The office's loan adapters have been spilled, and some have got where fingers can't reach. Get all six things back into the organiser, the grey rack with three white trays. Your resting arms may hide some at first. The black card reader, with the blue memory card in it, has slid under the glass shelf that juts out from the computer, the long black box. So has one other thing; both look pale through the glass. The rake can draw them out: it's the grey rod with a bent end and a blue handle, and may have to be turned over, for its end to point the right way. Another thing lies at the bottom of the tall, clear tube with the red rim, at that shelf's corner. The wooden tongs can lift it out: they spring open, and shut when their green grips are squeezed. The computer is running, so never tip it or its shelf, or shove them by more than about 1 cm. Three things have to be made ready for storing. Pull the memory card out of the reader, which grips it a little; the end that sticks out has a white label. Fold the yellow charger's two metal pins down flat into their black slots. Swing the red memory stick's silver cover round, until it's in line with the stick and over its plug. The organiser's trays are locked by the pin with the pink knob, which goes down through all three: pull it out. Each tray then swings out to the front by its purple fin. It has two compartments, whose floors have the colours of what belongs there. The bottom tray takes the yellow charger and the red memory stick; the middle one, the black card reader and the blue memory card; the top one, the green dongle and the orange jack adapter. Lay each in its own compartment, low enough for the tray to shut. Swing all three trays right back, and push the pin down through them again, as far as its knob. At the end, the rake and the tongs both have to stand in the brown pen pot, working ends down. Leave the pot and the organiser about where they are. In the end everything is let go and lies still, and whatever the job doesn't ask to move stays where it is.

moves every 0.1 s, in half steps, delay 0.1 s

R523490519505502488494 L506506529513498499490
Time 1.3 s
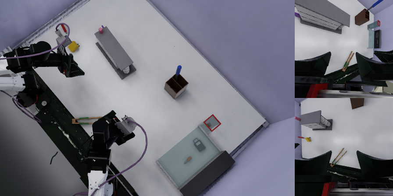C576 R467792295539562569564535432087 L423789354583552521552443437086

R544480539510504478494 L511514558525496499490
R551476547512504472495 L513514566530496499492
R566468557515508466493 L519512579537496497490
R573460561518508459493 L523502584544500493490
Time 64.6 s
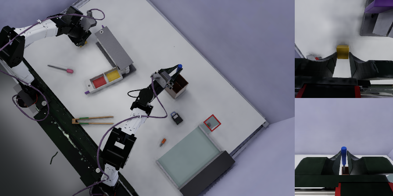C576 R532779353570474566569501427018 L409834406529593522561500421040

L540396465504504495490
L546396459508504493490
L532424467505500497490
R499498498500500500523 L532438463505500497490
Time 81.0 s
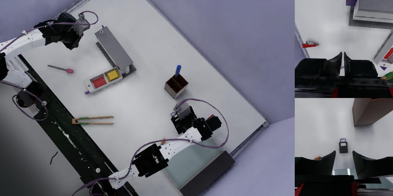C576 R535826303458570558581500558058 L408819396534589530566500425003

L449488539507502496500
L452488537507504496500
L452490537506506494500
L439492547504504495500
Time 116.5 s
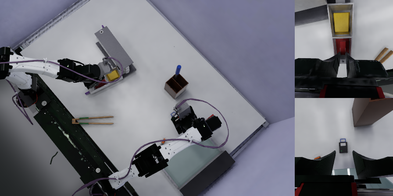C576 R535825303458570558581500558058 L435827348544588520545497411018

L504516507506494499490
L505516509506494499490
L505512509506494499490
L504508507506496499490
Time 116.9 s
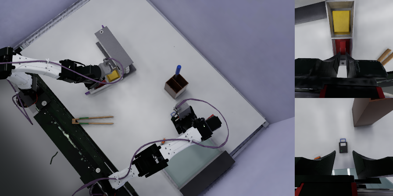C576 R535825303458570558581500558058 L435829348543588520546498411018

L504504507507496496490
L504502507507496496490
L504502507507496496490
L504498507507496496490
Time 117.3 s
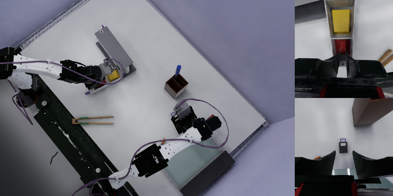C576 R535825303458570558581500558058 L435830348543588520546498411018

L504498507507496496490
L504498507505496497490
L504498507505496497490
L504498507505496497490
L504498507507496496490
L504498507507496496490
L504498507506496499490
L504498507506496499490
L504498507505496497490
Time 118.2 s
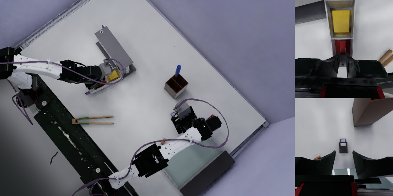C576 R535825303458570558581500558058 L435830348544588520546498411018

L503498505505496497490
L503498505505496497490
L503498505506496499490
L503498505506496499490
L503498505505496497490
L503498505505496497490
L504498507503496498490
L501498506503496498490
L503498505503496498490
L503498505503496498490
L502498508503496498514
L502498508504496500513
L503498505503496498512
L503498505503496498500
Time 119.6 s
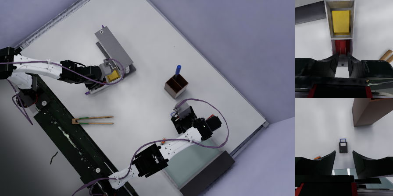C576 R535825303458570558581500558058 L435830348544588520546498411029

L503498505505496497500
L501498506504496500500
L501498506504496500500
L501488506504496500500
L501478506504496500500
L501444506504496500500
L504408507505496497500
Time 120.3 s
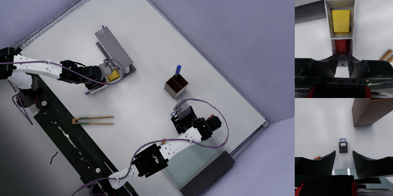C576 R535825303458570558581500558058 L435830348543588520546498411030

L496400533501506497500
L480412556499518498500
L461438572496526505500
L452454577493536509500
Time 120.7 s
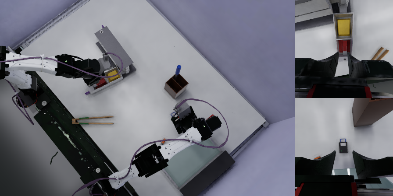C576 R535825303458570558581500558058 L434819355544588519544497410030

L458454566491548505500
L470452548493550500500
L474448550493554492500
L476448551494560490500
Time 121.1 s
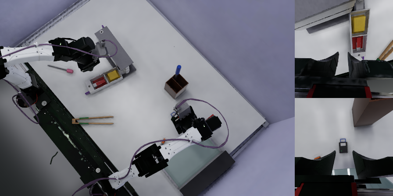C576 R535825303458570558581500558058 L429816366542590509532495406030

L482454541494550490500
L485456546496552486500
L487466545494558485500
L490476531493548488500
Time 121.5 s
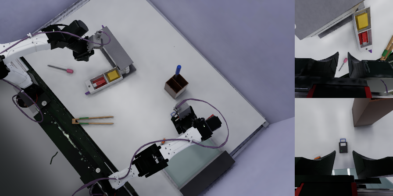C576 R535825303458570558581500558058 L425810376548588499513492401030

L492476546493548483500
L494474545494554478500
L500474532493546481500
L501478546495544475500
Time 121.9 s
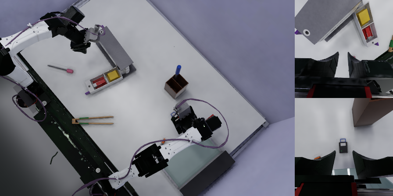C576 R535825303458570558581500558058 L423808388552584487492489401030

L503482545495548473500
L508480537494542474500
L506488550494540471500
L507492547495540468500
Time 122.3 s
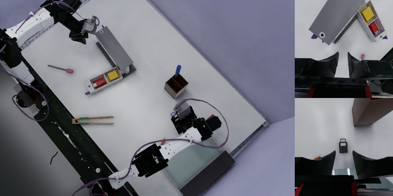C576 R535825303458570558581500558058 L423808396556580479478490403030

L511492542493538469500
L508502549494534466500
L508510546493534465500
L511510542493532465500
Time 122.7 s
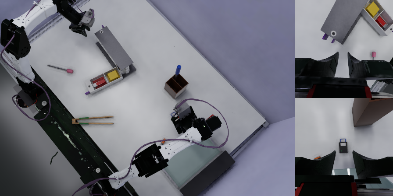C576 R535825303458570558581500558058 L424811409562572469461494408030

L510504529493526469500
L514502515494520474500
L515498505494516478500
L517496506492512479500
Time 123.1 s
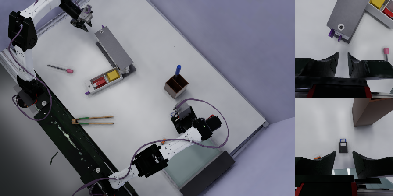C576 R535825303458570558581500558058 L425815415565567464452498412030

L514500508492508482500
L508496502490504487500
L510494497489502490500
L510490494489502490500
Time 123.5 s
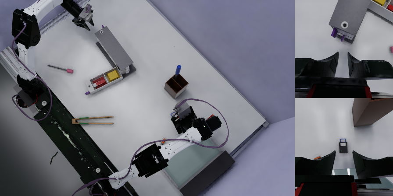C576 R535825303458570558581500558058 L426818418566564461449501414030

L513494495489502490500
L513498495490502492500
L515500494489500493500
L514496492490500492500
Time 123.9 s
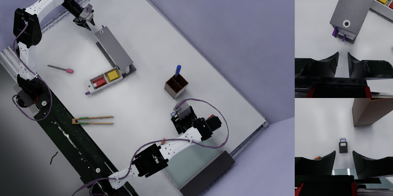C576 R535825303458570558581500558058 L427820419566564461448501414030

L513490495492500491500
L512486493492500491500
L511484491492500491500
L511484491492500491500
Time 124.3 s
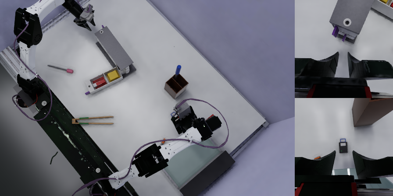C576 R535825303458570558581500558058 L427821419566564461448501414030

L511486491493500492500
L511486491493500492500
L511486491493500492500
L511486491491500493500
L510486489491500493500
L508486490491500493500
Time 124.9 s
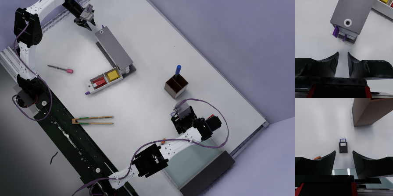C576 R535825303458570558581500558058 L427820420567563461448501414030

L507488489491500493500
L506488490493500495500
L507490489493500495500
L506490490493500495500
